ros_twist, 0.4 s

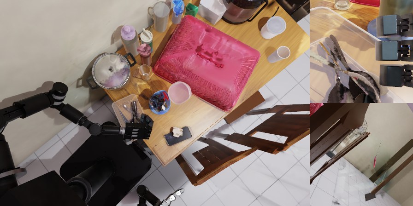R 342 -470 185, 93 -1 -35, 2 100 1, 114, tips -112 -40 144, -162 -174 130, -136 -195 131, -110 -214 123. L 443 21 47, 32 53 -78, 93 -34 15, 23, tips -110 70 128, -98 99 122, -73 115 123, -50 134 118. Camera 507 -60 1286, 8 8 -99, 69 -72 0

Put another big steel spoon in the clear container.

right_twist: {linear: {x: 0.000, y: 0.000, z: 0.000}, angular: {x: 0.00, y: 0.00, z: 0.00}}
right_gripper: {position: 0.114}
right_thumb: {thumb_x: 0.000, thumb_y: 0.000, thumb_z: 0.000}
right_index: {index_x: 0.000, index_y: 0.000, index_z: 0.000}
right_middle: {middle_x: 0.000, middle_y: 0.000, middle_z: 0.000}
right_ring: {ring_x: 0.000, ring_y: 0.000, ring_z: 0.000}
left_twist: {linear: {x: -0.001, y: 0.000, z: 0.001}, angular: {x: 0.00, y: 0.00, z: 0.00}}
left_gripper: {position: 0.021}
left_thumb: {thumb_x: 0.000, thumb_y: 0.000, thumb_z: 0.000}
left_index: {index_x: 0.005, index_y: -0.006, index_z: 0.000}
left_middle: {middle_x: 0.003, middle_y: -0.003, middle_z: -0.001}
left_ring: {ring_x: 0.002, ring_y: -0.003, ring_z: -0.002}
